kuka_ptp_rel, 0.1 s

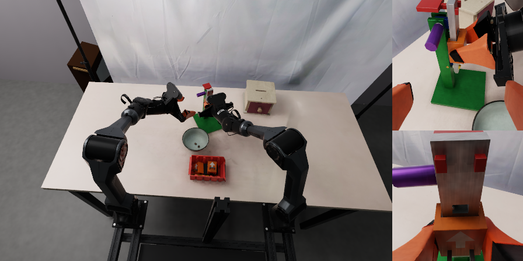R joints 36 114 -66 34 -19 -28, 467 -15 163, 83 35 -43, 39 -92 0, 39. L joints -10 98 -61 -78 43 104, 404 89 215, 47 -73 -50, -84 -54 1, 90. Camera -193 48 943, 54 0 -84, 2 -100 2

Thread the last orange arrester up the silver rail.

R: PTP_REL {A1 0.02, A2 -0.48, A3 -0.40, A4 1.99, A5 0.70, A6 -2.18}
R: GRIP(0.0)
L: GRIP(90.2)
